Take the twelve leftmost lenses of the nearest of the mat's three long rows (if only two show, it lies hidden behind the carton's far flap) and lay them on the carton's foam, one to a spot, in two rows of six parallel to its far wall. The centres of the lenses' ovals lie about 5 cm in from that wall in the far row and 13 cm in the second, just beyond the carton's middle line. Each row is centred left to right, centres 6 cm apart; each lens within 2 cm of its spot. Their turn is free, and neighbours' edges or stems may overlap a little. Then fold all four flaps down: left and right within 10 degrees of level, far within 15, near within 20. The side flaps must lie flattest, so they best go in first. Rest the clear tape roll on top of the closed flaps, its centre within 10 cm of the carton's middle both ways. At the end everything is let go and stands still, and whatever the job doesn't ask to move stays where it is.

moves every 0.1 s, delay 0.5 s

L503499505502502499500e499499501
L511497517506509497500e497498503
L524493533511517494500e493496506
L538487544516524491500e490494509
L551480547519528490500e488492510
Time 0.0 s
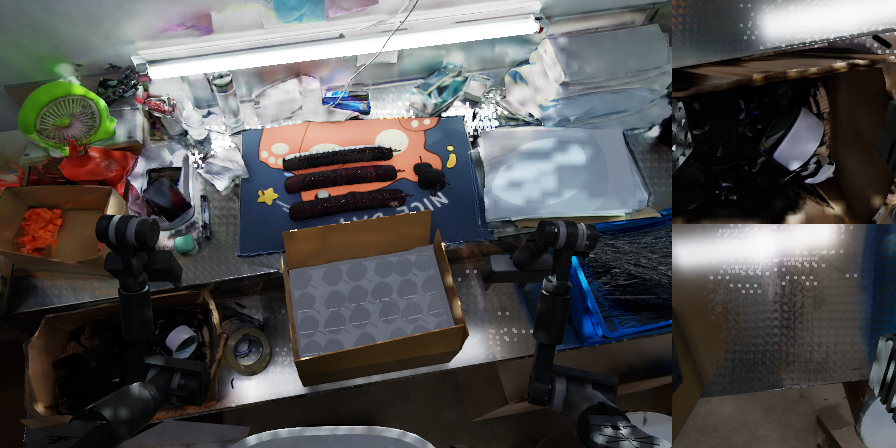C561 R601787361500600500600500503080e611767294 L389774355502600498600498501080e397762297

L561474544520530488500e487491511
L568469537521531487500e487491511
L569467526519529486500e487491510
L566467516517526486500e487491510
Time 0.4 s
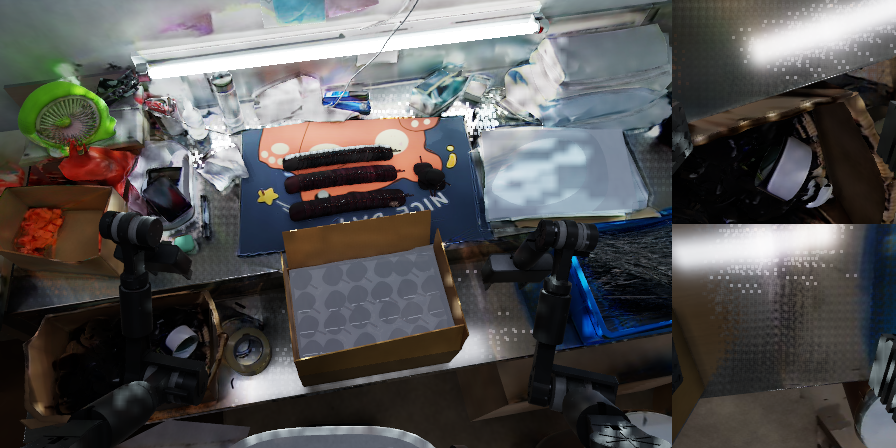C561 R601787361500600500600500503080e611767294 L399771368512598513596491475080e395760299

L555469508514521488500e489492508
L540475502510515491500e492493507
L523484500506508495500e495496504
L507494500502503498500e498498502
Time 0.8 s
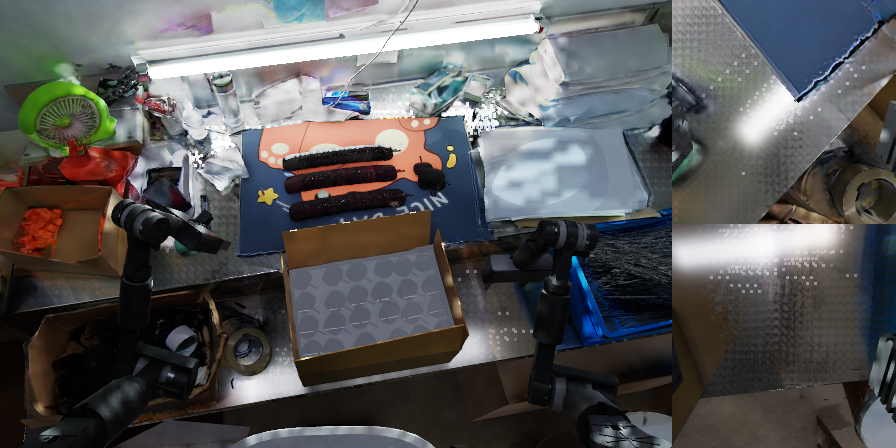C561 R601787361500600500600500503080e611767294 L429759385541586529572489432080e390757303

hold
L498499501
L499499501
L499498500
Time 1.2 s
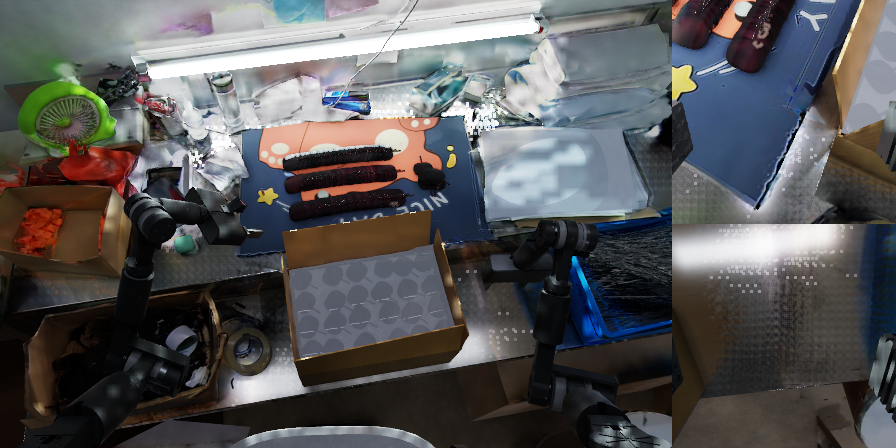C561 R601787361500600500600500503080e611767294 L447749387559575531553493415080e387755305

hold
hold
hold
hold
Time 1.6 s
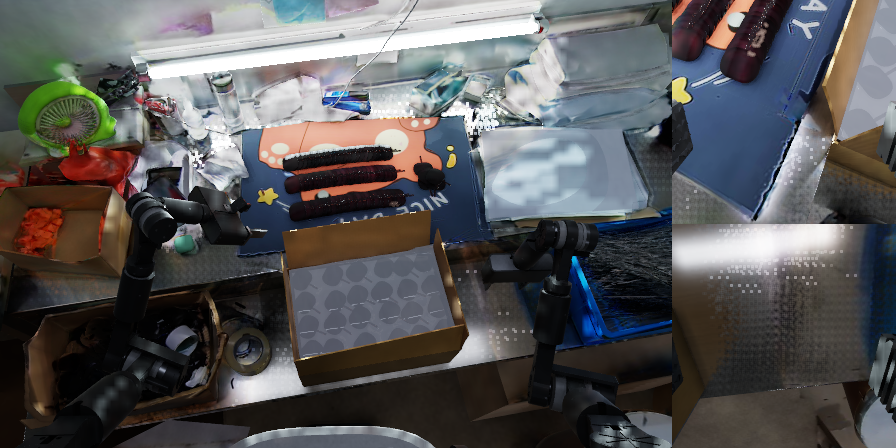C561 R601787361500600500600500503080e611767294 L447749387560574530552493415080e386754306

L504503504e499498502
L515511515499503500500e496491508
L524522526498506500500e492484515
L523530534498505500500e489479519
L516535536498503500500e488478518
L508532532e490480515
L501522522e493486510
L499508509e497494504
L499502502
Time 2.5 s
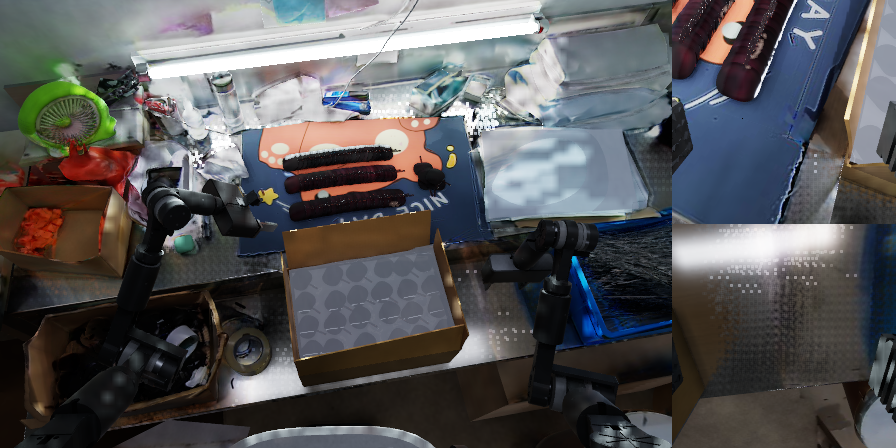C561 R601787361500600500600500503080e611767294 L456757397563573525547491412080e384749310

hold
hold
hold
L505505503e502499501
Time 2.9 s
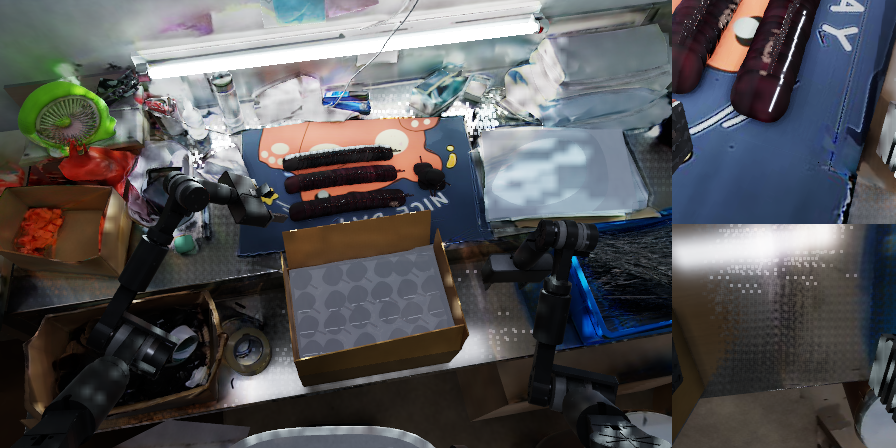C561 R601787361500600500600500503080e611767294 L457766406563574524546490412080e381743315

L516517510e507495505
L526529517501501500500e513490510
L529536520e517487512
L523535518501501502500e516487511
L514523512e511491507
L506509504e504497503
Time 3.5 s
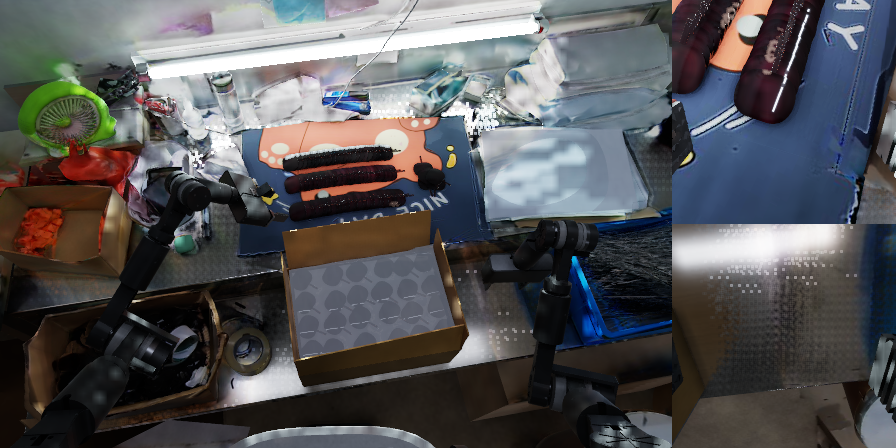C561 R601787361500600500600500503080e611767294 L460769409563574524546490412080e382742316

hold
hold
hold
hold
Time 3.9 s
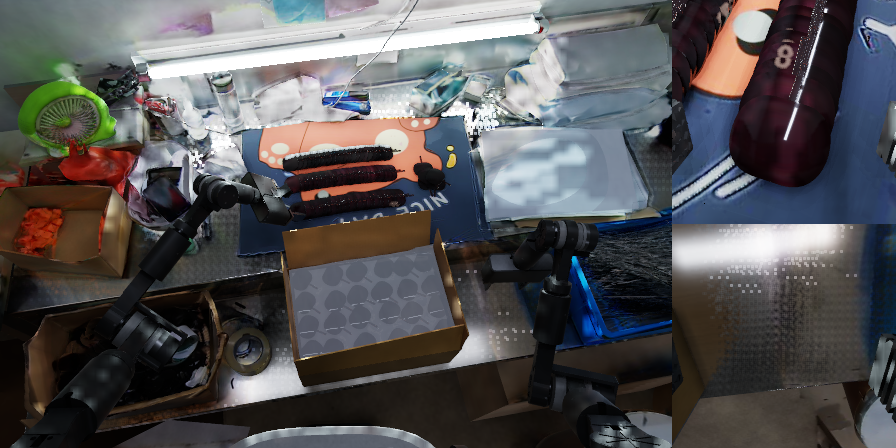C561 R601787361500600500600500503080e611767294 L469782416562574525545492411080e387738320

L499501500501500500487
L499503500501500500487
L499504499500500500494
L499503499
L499503499
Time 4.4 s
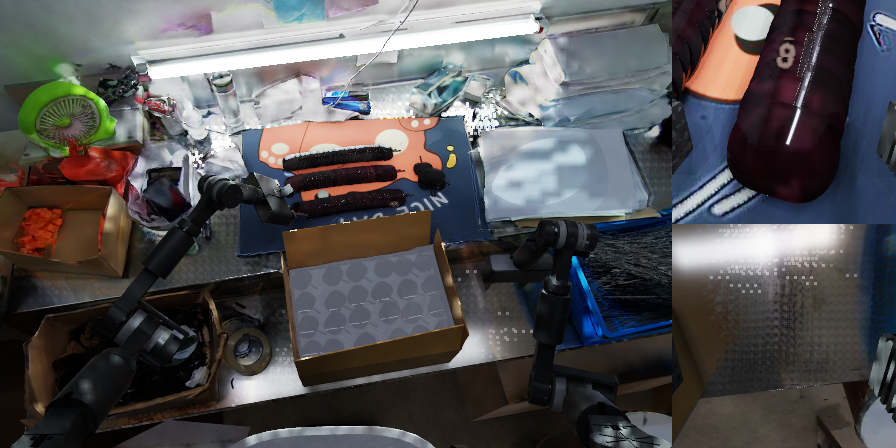C561 R601787361500600500600500503080e611767294 L469783416562574525545492411080e388737320

L499503500
L499502500
L499502499
L499502500
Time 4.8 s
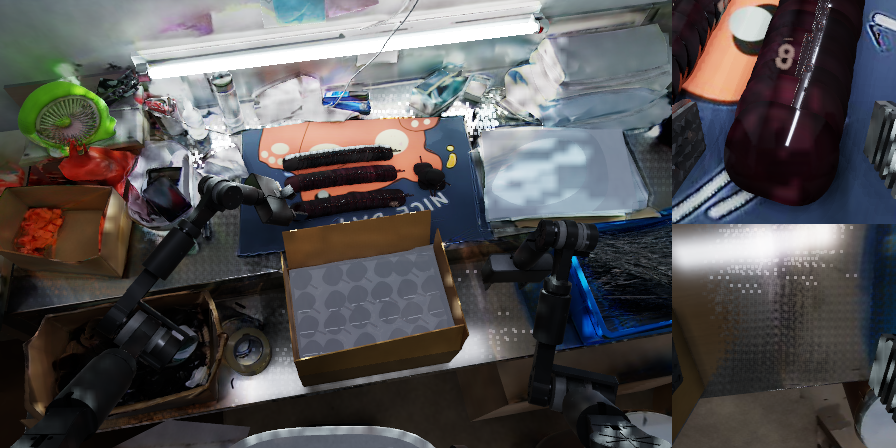C561 R601787361500600500600500503080e611767294 L469783416562574525545492411068e388738320

L499503500
L499503500
L499502499
L500502499
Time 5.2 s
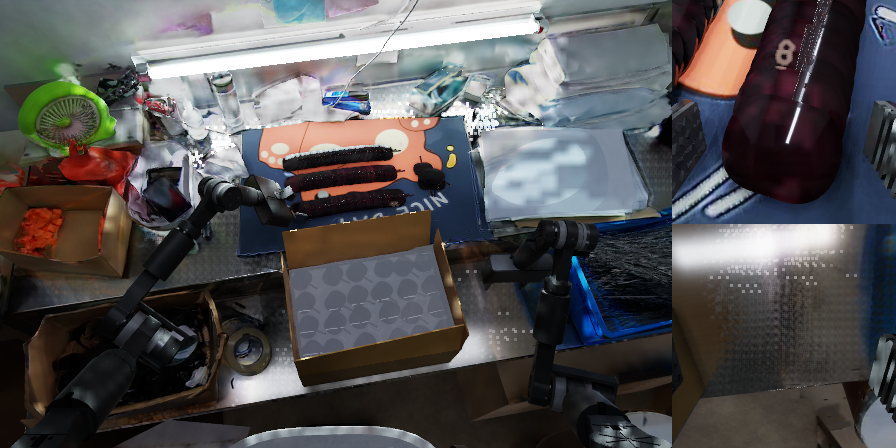C561 R601787361500600500600500503080e611767294 L469785416562574525545492411068e387738320

L499503500
L499502500
hold
hold
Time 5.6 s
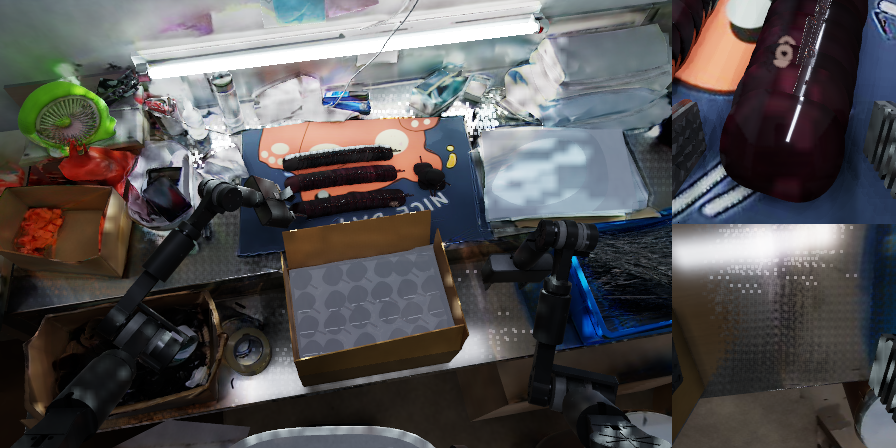C561 R601787361500600500600500503080e611767294 L469786416562574525545492411068e387738319

hold
hold
L499502500
L498503501
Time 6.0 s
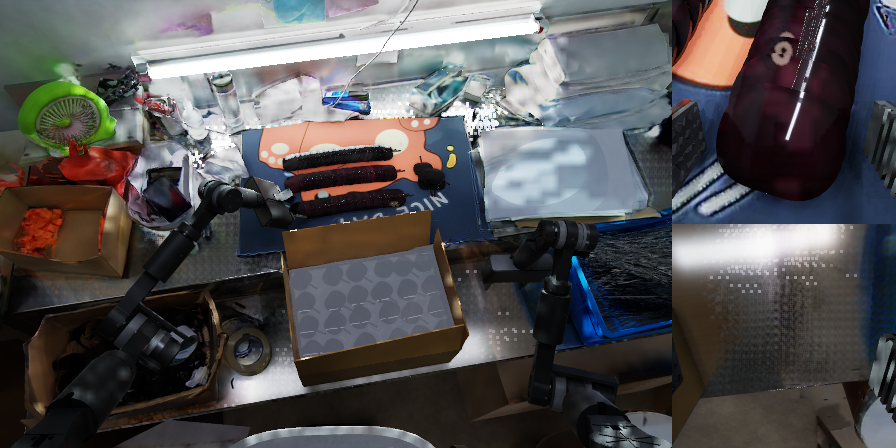C561 R601787361500600500600500503080e611767294 L469786415562574525545493411068e387739319

L498503500
L499502500
L500502500
L500502500
L500502500
L500502500500500500494
L500501500500500500495
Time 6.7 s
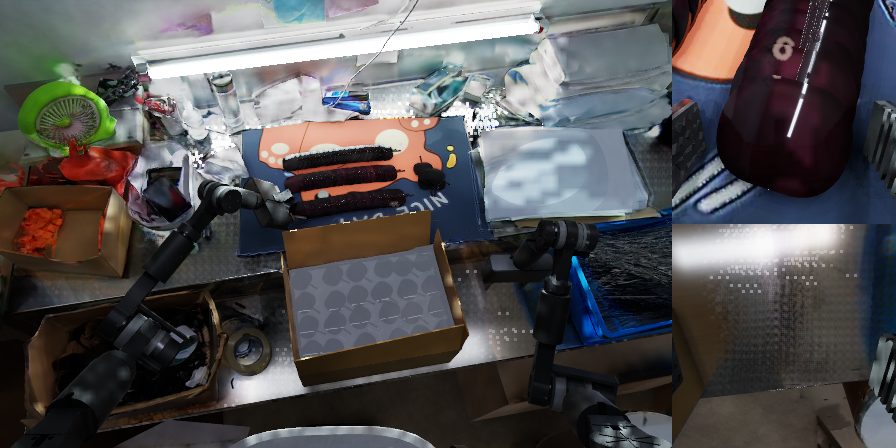C561 R601787361500600500600500503080e611767294 L468787415562574525545493411068e387739319

L501500500500500500485
L501500500500500500487
L500500500500500500493
L500500500500500500493
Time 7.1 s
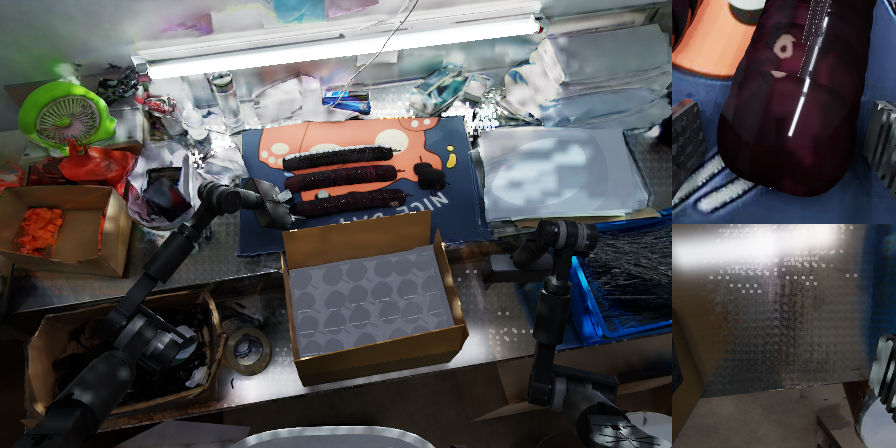C561 R601787361500600500600500503080e611767294 L468788416562574525545493411065e387739319

L500500500500500500493
L499494500
L498488499
L499491500
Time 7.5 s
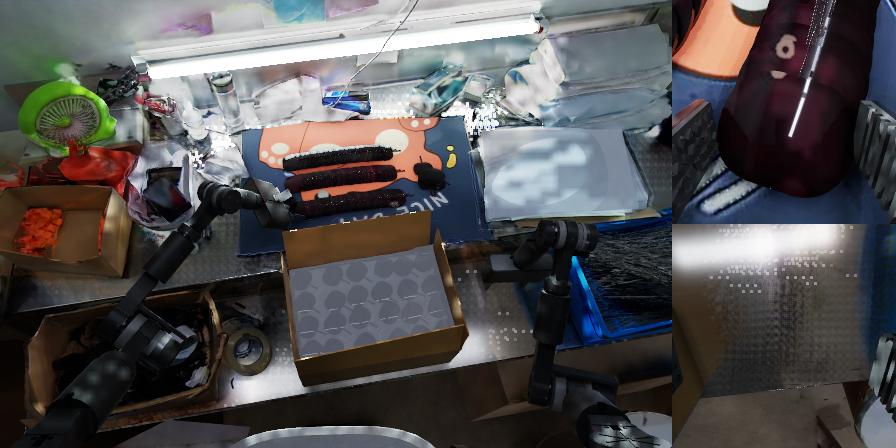C561 R601787361500600500600500503080e611767294 L468788416562574526545493411057e387739319

L499497500
hold
hold
hold
hold
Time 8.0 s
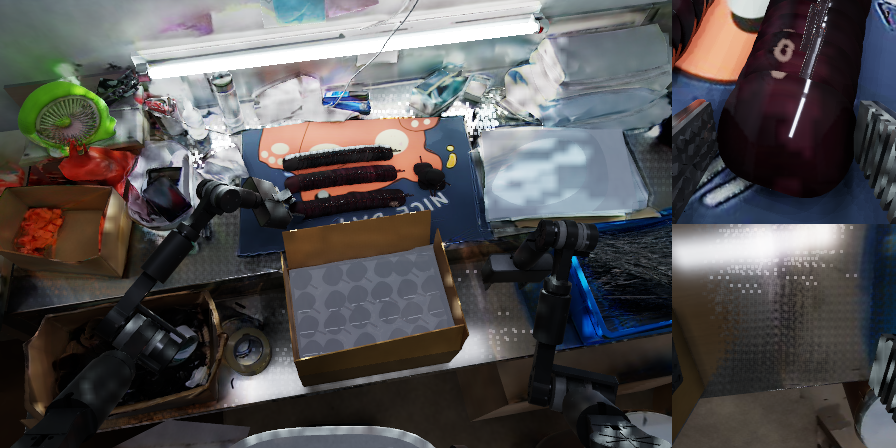C561 R601787361500600500600500503080e611767294 L468785416562574525545493411057e386739319

L504491500e499497502
L514469496502502500490e496488508
L527442486504505501490e491476514
L535427472504507503504e487465519
L538425456504508504500e485457521
L533436442502509506490e484454520
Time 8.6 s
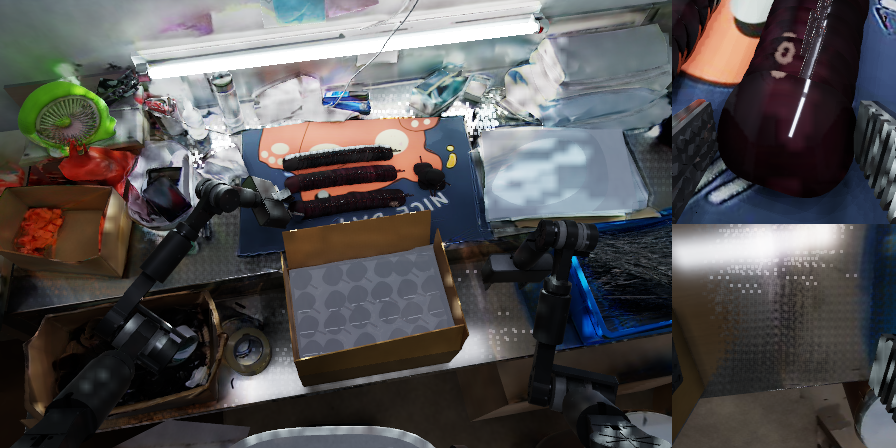C561 R601787361500600500600500503080e611767294 L468784415562574525545492411057e385737320

L524452433501509508490e486454517
L514468435500507509504e487458513
L505483445500506508500e490467509
L500492466500504505500e493479505
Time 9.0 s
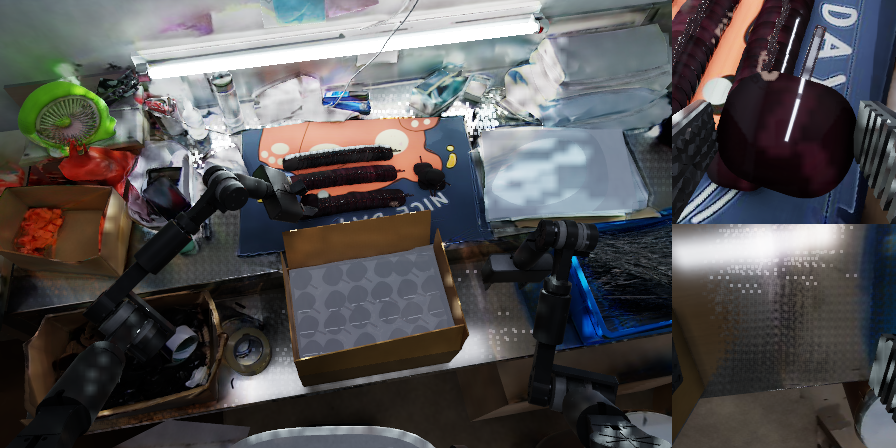C561 R601787361500600500600500503080e611767294 L483758404562575523538496408057e382726326

L499497487500501502490e497491502
L499499498500500501504
hold
L500500500500500500490
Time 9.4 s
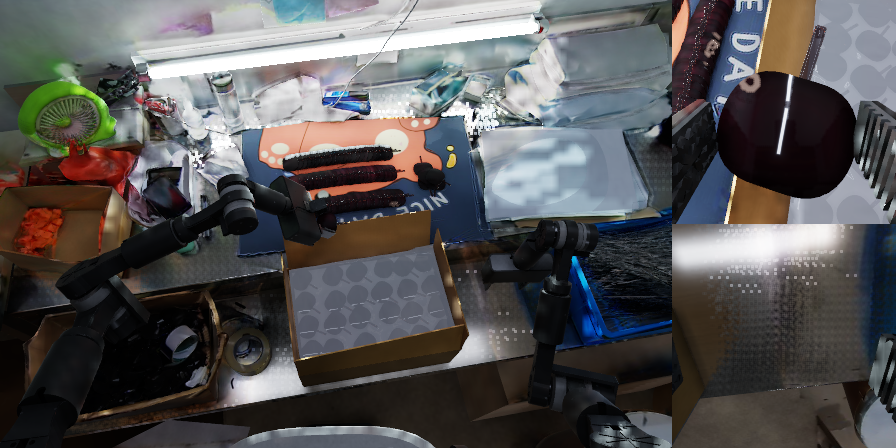C561 R601787361500600500600500503080e611767294 L491743377555582515529498404057e377711331

hold
L500500500500500500504
L500503500501501501500e502504499
L500514500503501504500e508515497
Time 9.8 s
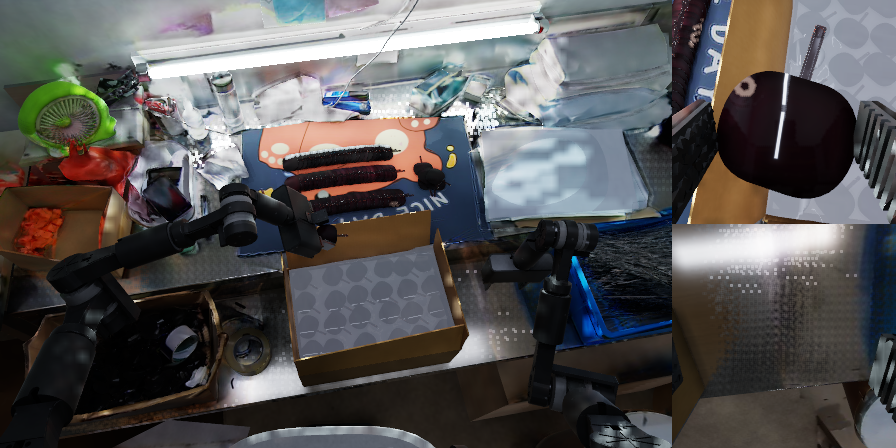C561 R601787361500600500600500503080e611767294 L491743374554583514528499404057e375707332

L500528499504502507490e517529494
L500539496504503510490e526541490
L499546494504502512504e532550484
L498549490504502513500e537555478
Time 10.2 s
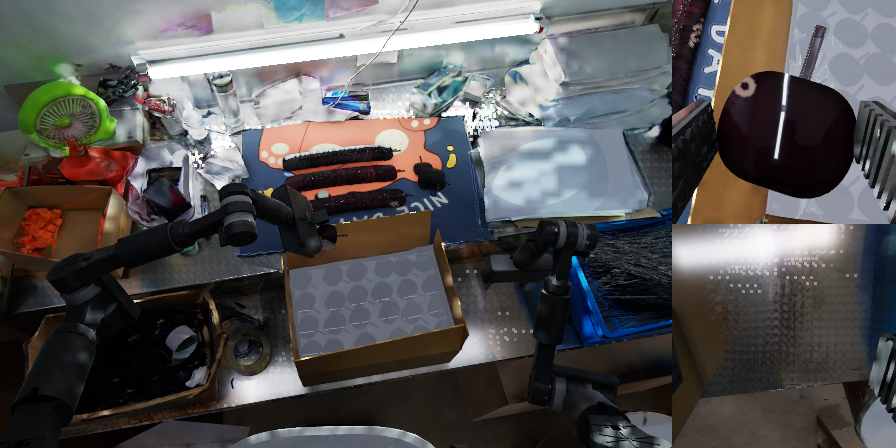C561 R601787361500600500600500503080e611767294 L490743374553583515527499404057e377710331

L496549486503500514490e540557472
L493546483502498514490e541554467
L491541479500498513504e539549464
L489536477498497512500e536542464
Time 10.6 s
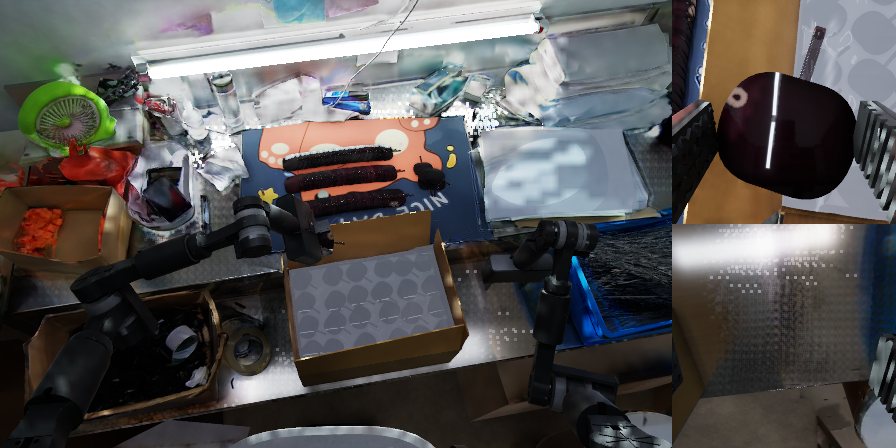C561 R601787361500600500600500503080e611767294 L488758375540590520524511404057e385723327

L490529477497496510490e531533467
L492521480497496508490e524524473
L496512486498498504504e515514483
L500505493e505506493
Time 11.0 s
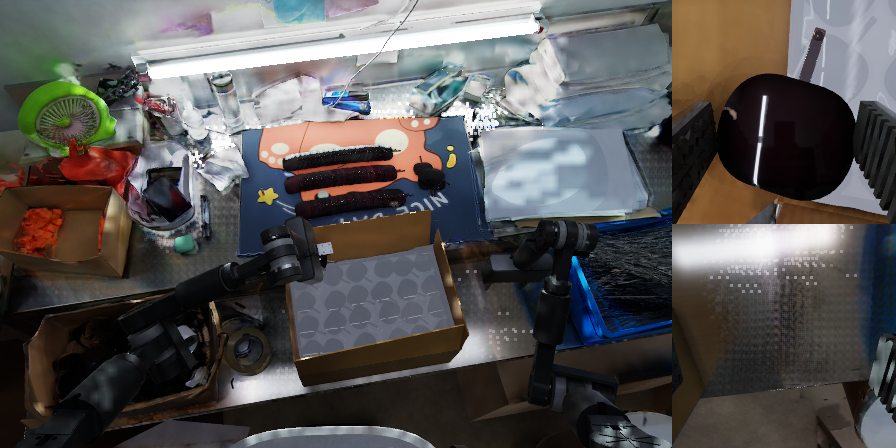C561 R601787361500600500600500503080e611767294 L483776370518595525522521405057e400743317

L501502498500500500490
hold
L500500500500500500504
hold
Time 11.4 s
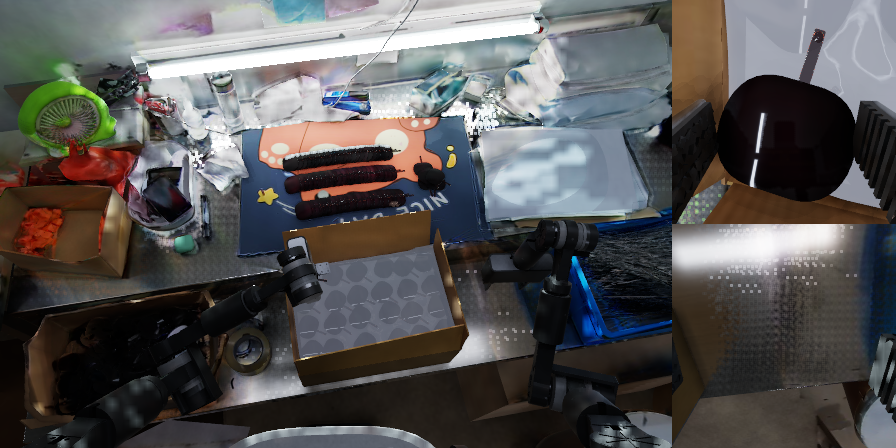C561 R601787361500600500600500503080e611767294 L479785363505597522524521405057e410754307

L500499500500500500516
L500500500500500500516
L500500500500500500506
hold
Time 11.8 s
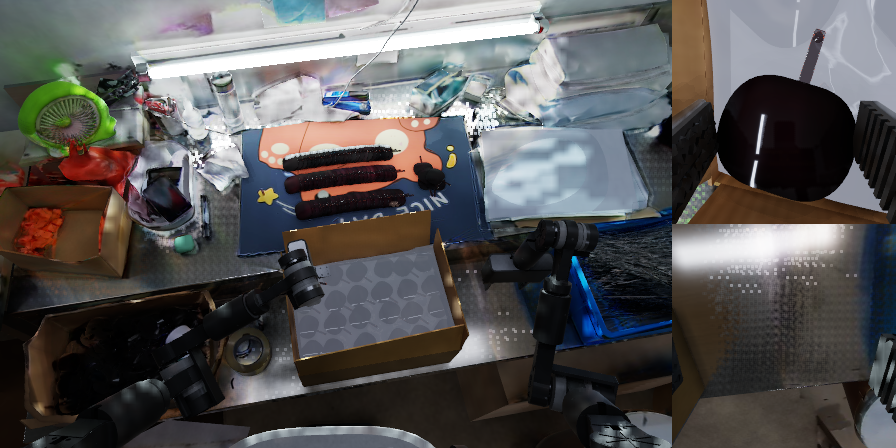C561 R601787361500600500600500503080e611767294 L479785363505597522524521405057e411755306

hold
hold
hold
hold
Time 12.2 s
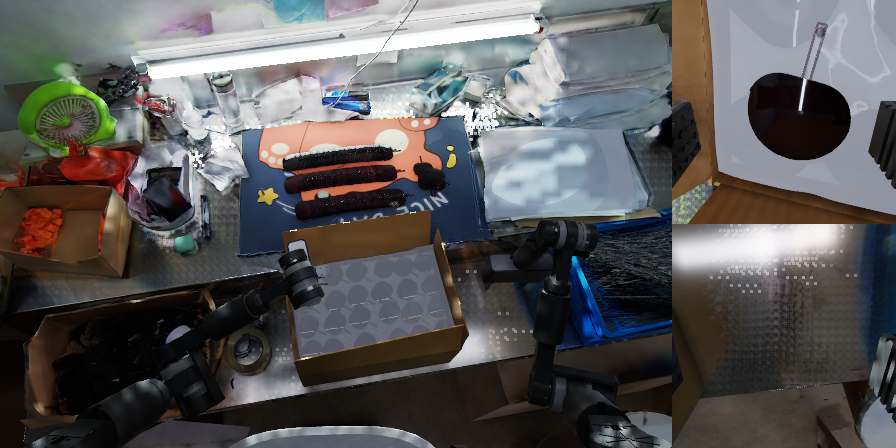C561 R601787361500600500600500503080e611767294 L479785363505597522524521405073e411755306

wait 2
L502496502e499497504
L508485508501502497500e496487514
L515470515502505494500e490474526
L517456519503506493500e486460537
L518444521503507493500e483446543
L518435519503507493500e481435544
L516429515502506493500e480427541
